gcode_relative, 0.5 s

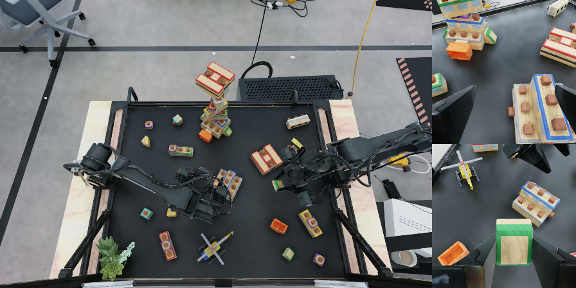R -70 -190 187, -18 68 -71, 97 25 0, 31. L -13 36 120, 73 -42 -54, -48 -88 4, 80. Camera -295 17 1010, 41 0 -91, 0 -100 0

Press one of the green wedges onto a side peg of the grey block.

T1 G91 G1 X0.0 Y0.0 Z0.0 A0.0 B0.0 C0.0 S0.0
T2 G91 G1 X-23.6 Y-25.2 Z-32.9 A-0.6 B-10.0 C1.6 S79.8
